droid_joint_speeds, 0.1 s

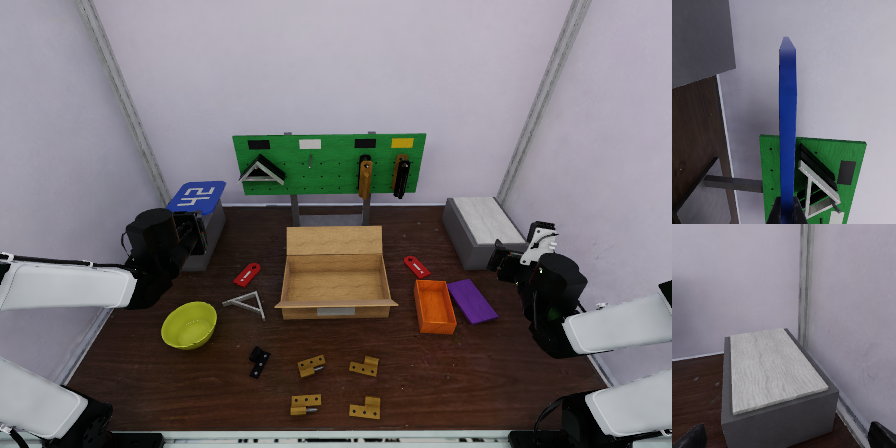R joints 8 78 12 62 23 3, 354 -419 170, 96 -26 -8, -27 -96 -2, 94. L joints -19 83 33 43 -21 -93, 419 323 217, 99 4 -12, 12 1 99, 6. Camera -162 2 664, 77 0 -63, 0 -100 0

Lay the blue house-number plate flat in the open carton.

[0.00, 0.00, 0.00, 0.00, 0.00, 0.00, 0.00, 0.04, -0.27, -0.10, -0.21, 0.72, 0.21, 1.00]
